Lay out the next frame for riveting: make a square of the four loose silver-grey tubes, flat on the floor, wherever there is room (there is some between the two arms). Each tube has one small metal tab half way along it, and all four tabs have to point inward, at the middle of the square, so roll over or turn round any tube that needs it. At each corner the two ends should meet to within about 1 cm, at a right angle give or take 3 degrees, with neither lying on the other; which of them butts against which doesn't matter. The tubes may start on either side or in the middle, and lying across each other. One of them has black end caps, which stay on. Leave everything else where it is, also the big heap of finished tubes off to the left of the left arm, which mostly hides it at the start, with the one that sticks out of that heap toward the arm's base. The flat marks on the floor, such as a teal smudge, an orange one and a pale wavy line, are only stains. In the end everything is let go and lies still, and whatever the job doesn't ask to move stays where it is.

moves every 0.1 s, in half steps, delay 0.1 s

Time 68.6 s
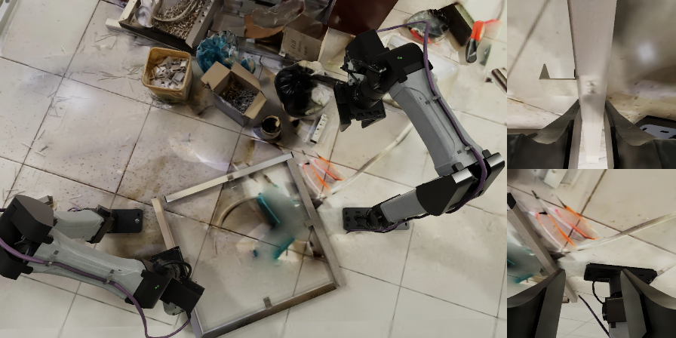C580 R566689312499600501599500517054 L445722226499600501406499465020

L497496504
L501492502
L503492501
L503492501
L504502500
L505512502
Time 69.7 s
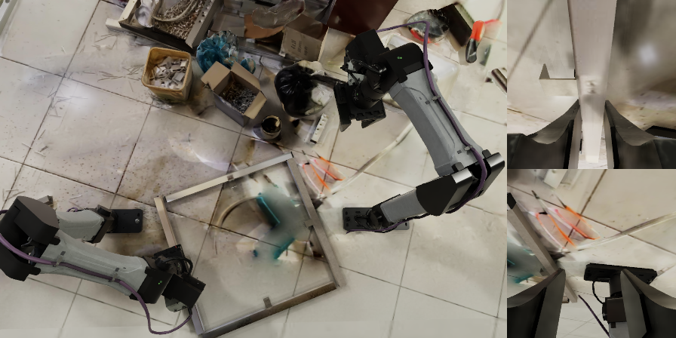C580 R566689312499600501599500517054 L446726227500600500406500465020

L512516497
L510514498
L511514495
L507510497
L504506498
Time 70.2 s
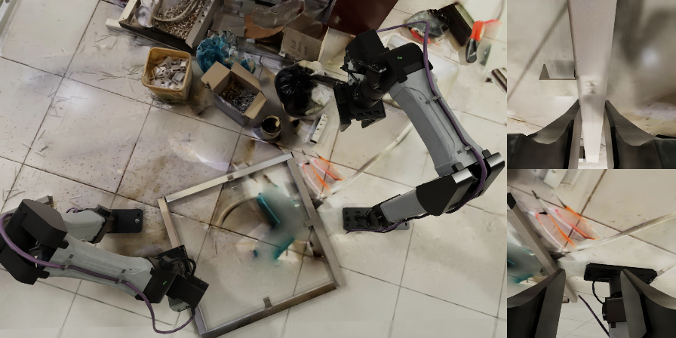C580 R566689312499600501599500517054 L448729226501600500406501466020

L504506500
L504506500
L504506498
L504506498
L504506498
L504506500
L504506500
L504506498
L504506498
L504506500
L504506500
L504506500502502499514
L504506498502502499513
L504506498500502500512
hold
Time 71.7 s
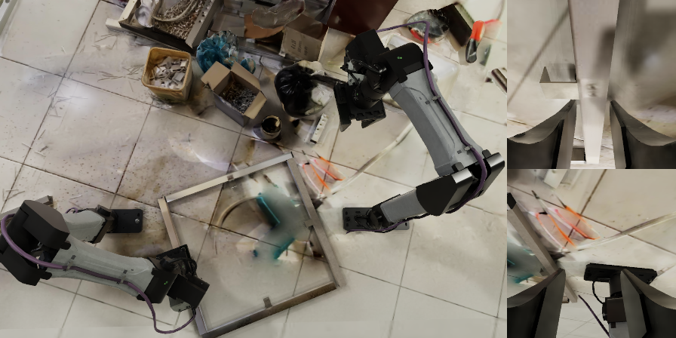C580 R566689312499600501599500517054 L448729226501600500406501466032

hold
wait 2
L481460511506500508500
L462422522509500515500
L463376535509492514508
L473342541503486507508
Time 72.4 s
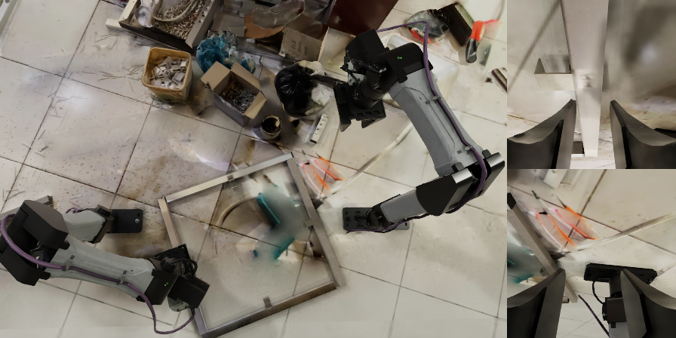C580 R566689312499600501599500517054 L447726227497600502406498466034

L485332562501472502540
L486340579500462500540
L483372572501466502533
L480398556501474502511
L474434530502488504505
